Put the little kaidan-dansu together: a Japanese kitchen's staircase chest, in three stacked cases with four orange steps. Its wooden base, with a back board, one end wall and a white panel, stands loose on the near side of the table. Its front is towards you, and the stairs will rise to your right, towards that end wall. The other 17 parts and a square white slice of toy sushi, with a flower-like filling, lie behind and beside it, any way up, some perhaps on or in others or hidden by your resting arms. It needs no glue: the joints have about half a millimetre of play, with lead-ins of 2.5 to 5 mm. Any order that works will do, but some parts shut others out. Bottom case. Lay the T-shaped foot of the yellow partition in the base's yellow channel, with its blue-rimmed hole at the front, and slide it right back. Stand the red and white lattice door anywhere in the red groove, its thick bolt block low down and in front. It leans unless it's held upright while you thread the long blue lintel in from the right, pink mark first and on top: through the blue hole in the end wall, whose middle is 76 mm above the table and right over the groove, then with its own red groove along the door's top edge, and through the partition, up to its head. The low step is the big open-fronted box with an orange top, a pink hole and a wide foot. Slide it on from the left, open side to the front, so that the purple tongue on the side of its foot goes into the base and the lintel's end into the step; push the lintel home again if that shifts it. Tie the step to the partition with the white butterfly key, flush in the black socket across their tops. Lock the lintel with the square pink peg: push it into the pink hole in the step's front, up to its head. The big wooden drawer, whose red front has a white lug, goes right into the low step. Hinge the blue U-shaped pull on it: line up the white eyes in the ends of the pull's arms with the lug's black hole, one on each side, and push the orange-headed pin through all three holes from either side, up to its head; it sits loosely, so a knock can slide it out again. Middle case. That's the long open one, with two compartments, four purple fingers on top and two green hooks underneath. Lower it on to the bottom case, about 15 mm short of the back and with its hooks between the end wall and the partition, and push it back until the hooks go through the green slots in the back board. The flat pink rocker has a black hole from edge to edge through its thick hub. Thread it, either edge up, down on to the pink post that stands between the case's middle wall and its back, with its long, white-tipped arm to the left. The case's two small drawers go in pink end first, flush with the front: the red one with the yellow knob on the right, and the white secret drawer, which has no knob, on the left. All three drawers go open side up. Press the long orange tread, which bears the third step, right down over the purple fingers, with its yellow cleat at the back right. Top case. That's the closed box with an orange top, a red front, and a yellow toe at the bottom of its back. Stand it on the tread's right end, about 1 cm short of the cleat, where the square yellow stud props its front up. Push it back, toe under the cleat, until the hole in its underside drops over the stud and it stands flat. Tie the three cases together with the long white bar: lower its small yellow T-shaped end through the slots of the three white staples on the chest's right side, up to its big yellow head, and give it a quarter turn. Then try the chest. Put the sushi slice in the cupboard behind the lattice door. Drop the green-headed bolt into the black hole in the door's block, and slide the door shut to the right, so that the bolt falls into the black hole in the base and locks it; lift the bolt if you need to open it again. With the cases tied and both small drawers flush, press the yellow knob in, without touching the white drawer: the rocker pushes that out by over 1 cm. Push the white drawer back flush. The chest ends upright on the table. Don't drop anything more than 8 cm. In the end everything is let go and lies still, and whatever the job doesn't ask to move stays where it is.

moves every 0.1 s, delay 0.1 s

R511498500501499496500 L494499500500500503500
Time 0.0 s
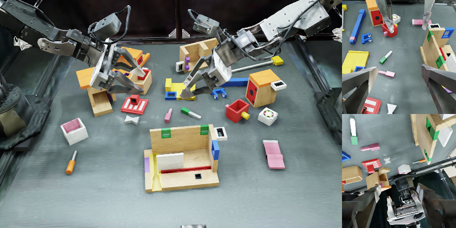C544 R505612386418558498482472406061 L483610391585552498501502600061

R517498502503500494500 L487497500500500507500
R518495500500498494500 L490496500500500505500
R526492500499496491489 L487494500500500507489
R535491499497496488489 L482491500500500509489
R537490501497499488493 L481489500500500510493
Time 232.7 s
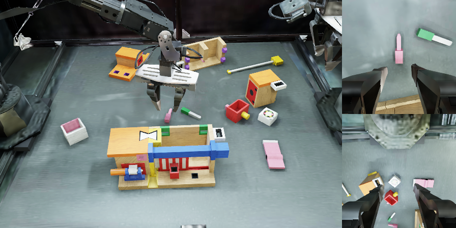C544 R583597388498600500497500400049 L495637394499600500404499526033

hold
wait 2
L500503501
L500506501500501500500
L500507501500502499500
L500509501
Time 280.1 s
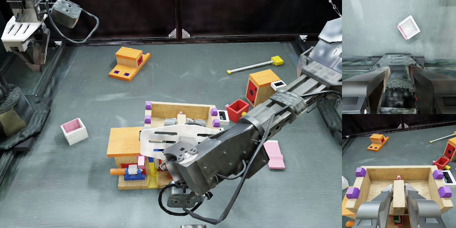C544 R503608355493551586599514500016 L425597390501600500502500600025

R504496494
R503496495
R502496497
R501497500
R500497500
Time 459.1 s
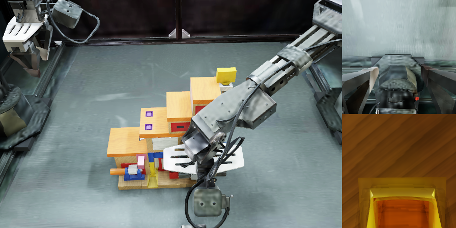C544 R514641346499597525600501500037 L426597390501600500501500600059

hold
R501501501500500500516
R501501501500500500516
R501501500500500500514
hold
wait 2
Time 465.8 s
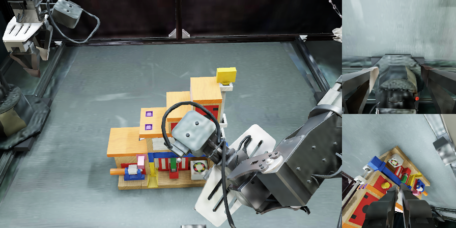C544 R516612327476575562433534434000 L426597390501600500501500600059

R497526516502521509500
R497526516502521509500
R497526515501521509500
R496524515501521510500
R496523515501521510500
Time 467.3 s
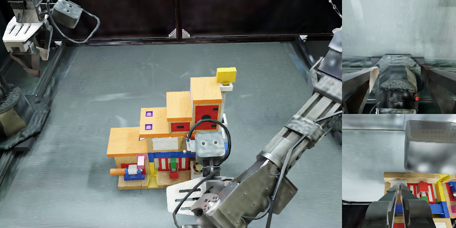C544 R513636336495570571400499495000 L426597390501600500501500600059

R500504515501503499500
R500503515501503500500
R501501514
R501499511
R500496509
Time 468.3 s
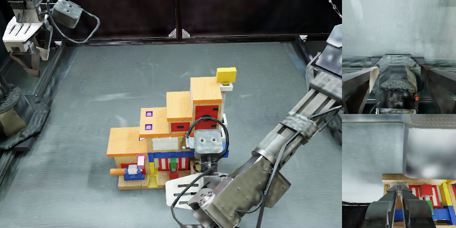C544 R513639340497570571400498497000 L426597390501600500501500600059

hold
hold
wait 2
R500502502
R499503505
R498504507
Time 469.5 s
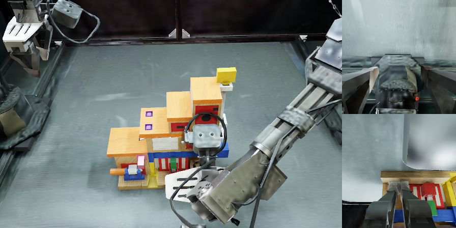C544 R513639344497569572400499498000 L426597390501600500501500600059

R501507507504501499500
R501507508505501499500
R501508509506500499500
R502508509506500499500
R502508510506501499500
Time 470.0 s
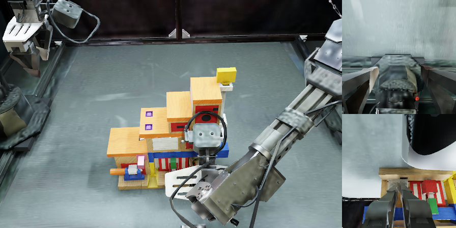C544 R513639347497565576400498497000 L426597390501600500501500600059

R502509510506501498500
R501508509506501498500
R501508509506500499500
R501508510506500499500
R501507509505500499500
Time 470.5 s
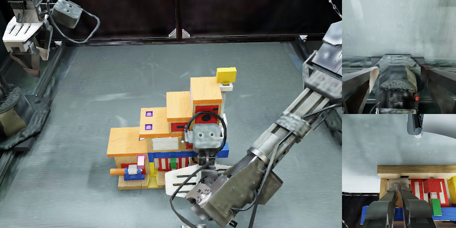C544 R513639350497560580400499498000 L426597390501600500501500600059

R501508509506501499500
R501508510506501499500
R501508509505501499500
R501506509505501499500
R501504509505501500500
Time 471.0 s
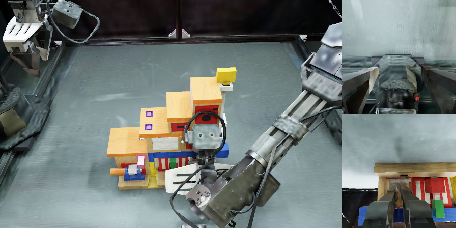C544 R513638353497555584400498498000 L426597390501600500501500600059

R500504508504500500500
R500505505
R500505503
R501506502
R501506502
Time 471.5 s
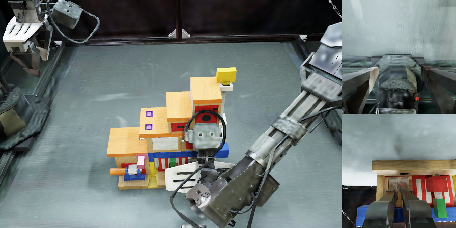C544 R513638354497552585400498497000 L426597390501600500501500600059

R501506502
R500506502
R500505501
R501504501
R501503500
hold
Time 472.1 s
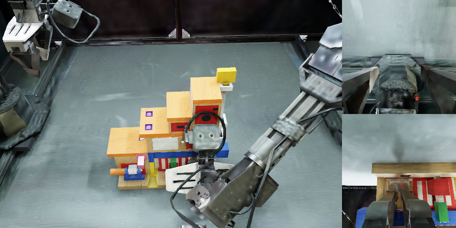C544 R513639355497551586400498497000 L426597390501600500501500600059

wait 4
R498496495499499501500
R497493490497498502500
R497493480492498502500 L505505487502493496500
R497492471486498501500 L509509473503488492500
R498491475488498501500 L507509476502493493500
R502488473487496500500 L504510473503494494460
R506486470486494498500 L504512471504489493460
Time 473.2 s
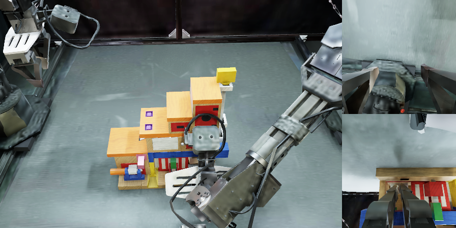C544 R513640350497560580400499497000 L428599383508600502489498599052

R505486473488494499500 L502510473504493494460
R515484480491491497500 L503510471504493493474
R524482487492487494500 L504510469504488491488
R521482490494489495500 L503508474503492492500
R524482491494488495500 L503509472504493492500
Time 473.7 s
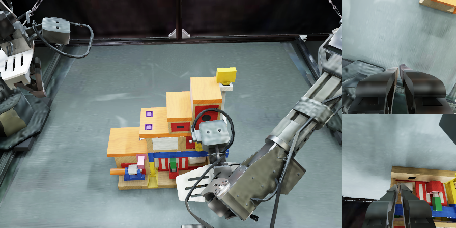C544 R518636343493570571401504487000 L430603370519598509471497596000

R529481493493486494500 L506511471505488491500
R526481493493487496500 L505510472505491492500
R527480495492486496500 L507508469504491492500
R531481498492485494500 L511507467504488490500
R526483499493487495500 L509507470504490491500
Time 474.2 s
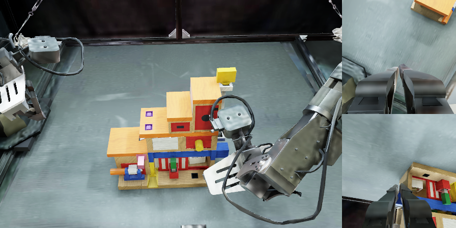C544 R529629343488577563406511469000 L433607358527595518454496588000

R528483501493486495500 L510508469504491490500
R530483505493485494500 L513508467504488489500
R526485504494486495500 L512506472503490490500
R527485506494486495500 L513507471503490490500
R529485509493485494500 L517509470503488489500
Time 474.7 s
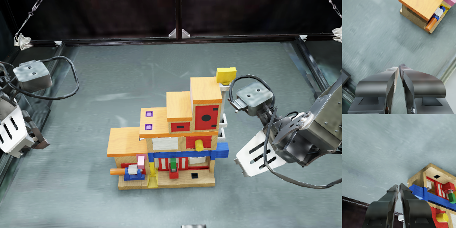C544 R541622346484583553415515450000 L437612344535589529438498578000

R525487507493487495500 L514507474503490491500
R525487510493487495500 L517508475504490491500
R527487513493485494500 L521510474504488489500
R523489512494487495500 L519509479503489491500
R522489514494487495500 L522509482503489490500
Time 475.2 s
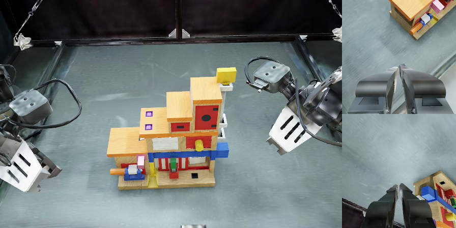C544 R552616351481589541428516432000 L445618333540582541424504565000

R524489519494486494500 L527510483504487489500
R520490517494489494500 L525507487503489490500
R520491518494489494500 L529508494503488490500
R522490521494486493500 L535508497503486489500
R519492518495488494500 L532506501503487491500
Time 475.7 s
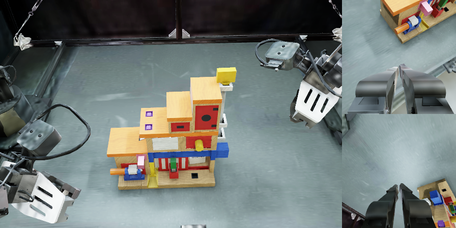C544 R561611358482593531442515420000 L453624326542575551416510554000

R518491520494489494500 L533505506503487490500
R520491522494486493500 L535505510503486489500
R516493520495489494500 L531504510503488490500
R516493521495489494500 L532502515503487490500
R518492523494487493500 L534502518503486488500
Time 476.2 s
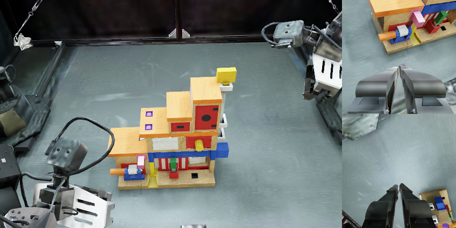C544 R570605369485597519462512408000 L468632328540566564409520536000

R515492520494489494500 L529500517502488490500
R515492522494489494500 L530499520502487490500
R516491524494486493500 L531498522503486489500
R513493521495489493500 L527497520503488490500
R512494518495491494500 L525497521503489490500
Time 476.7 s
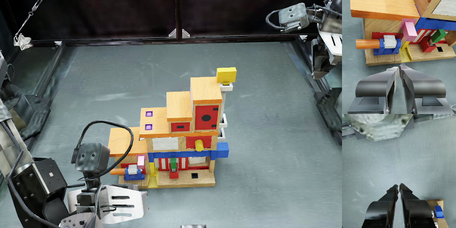C544 R577600381491599508483507402000 L480637336534557574407531519000

R511494515495491494500 L522495518502490491500
R509493514495492495500 L520494517502490492500
R506493511496493496500 L517493515501492493500
R502494507496494498500 L513492511501494494500
R498495502497497499500 L511491509501496495500
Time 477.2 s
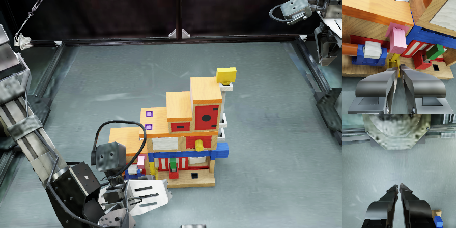C544 R583598388498600503494503400000 L487639342529552580408539508000

R495496499 L510491506500498497500
R494497498 L510491506500498497500
R494497498 L510491507500498497500
R494497497 L510491507500498497500
R493497497 L510491506
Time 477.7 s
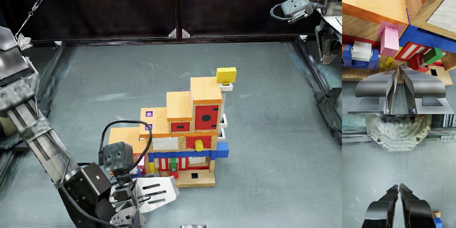C544 R584598389499600502496502400000 L490640345528550582409541506000

R495499498 L508490504
R496500499 L506489503
R498500500 L505489502
L504488501
L504489502
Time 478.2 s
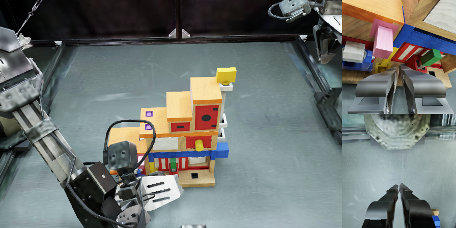C544 R583597388499600500497500400000 L492641346527549582409542505000

L503489502
L503489501
L502490500
L501492500
L501494499
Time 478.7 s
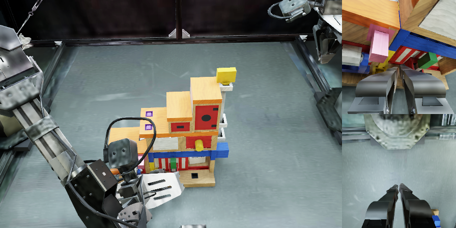C544 R583597389499600500497500400000 L493639347528549583410543505000

L500497500
hold
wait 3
L498502502
L497504503501500502500
L498505505
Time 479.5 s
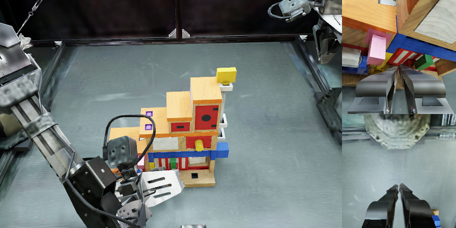C544 R583597389499600500497500400000 L493638347528549582410544504000

L500505506
L503504505
L505503503500501500500
L505503502
L507503500
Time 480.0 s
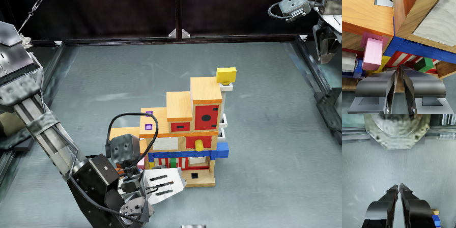C544 R583597389499600500497500400000 L494639348528549582410543505000

L507502501
L507503501
L508504501
L508506501
L507507501
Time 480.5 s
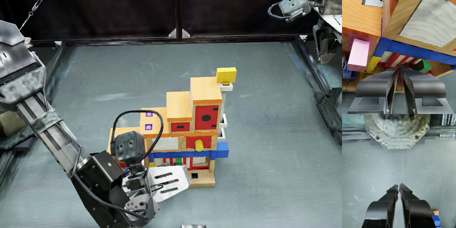C544 R583597389499600500497500400000 L497637348529550582410544505000

L508507501
L508507501
L508507501
L508507501
L508507501
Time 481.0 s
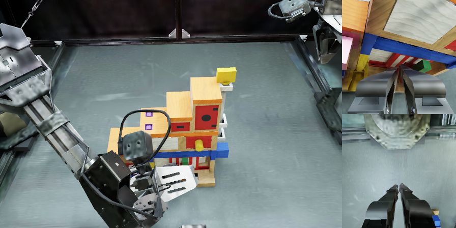C544 R583597389499600500497500400000 L500637348529550582410544505000

L507506501
L507507501
L508506501
L508507502
L508507501
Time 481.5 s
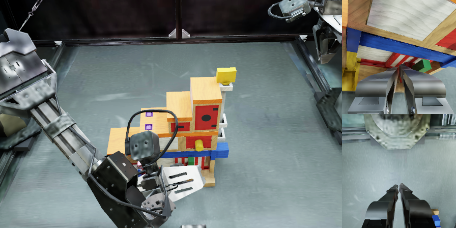C544 R583597389499600500497500400000 L503637348529550582410544505000

L508507501
L507507501
L507507501
L507507501501499500500
L506507501
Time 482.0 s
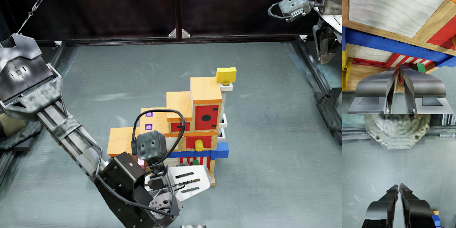C544 R583597389499600500497500400000 L506637348528550582410543505000

L500500500
hold
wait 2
L498499499500501500500
L496498497500501501500
L489491490499501502500
